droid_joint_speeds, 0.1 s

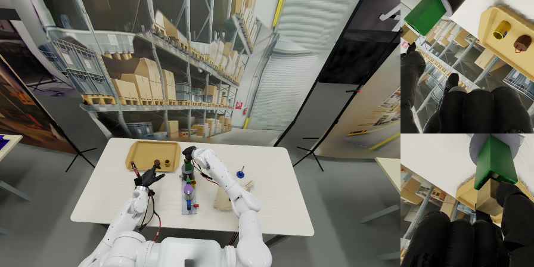R joints -32 -79 38 -73 -46 -4 45, 579 64 247, -14 46 -88, -96 -28 1, 24, tips 14 -119 203, 15 -155 196, -3 -123 128, 10 -123 116, 29 -121 107. L joints 110 -47 -87 -121 13 15 9, 465 225 246, 55 -80 -26, 82 57 0, 44, tips -14 117 224, -9 168 206, -14 122 126, 0 125 114, 14 123 106. Camera -74 -20 1255, 66 1 -75, 5 -100 3

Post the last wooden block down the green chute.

[0.00, 0.01, 0.00, -0.02, 0.00, 0.02, 0.00, 0.81, 0.000, 0.000, 0.000, 0.000, 0.000, 0.000, 0.000, 0.000, 0.000, 0.000, 0.000, 0.000, 0.000, 0.000, 0.000, 0.00, 0.00, 0.00, 0.00, 0.00, 0.00, 0.00, 0.49, 0.000, 0.000, 0.000, 0.000, 0.000, 0.000, 0.000, 0.000, 0.000, 0.000, 0.000, 0.000, 0.000, 0.000, 0.000]
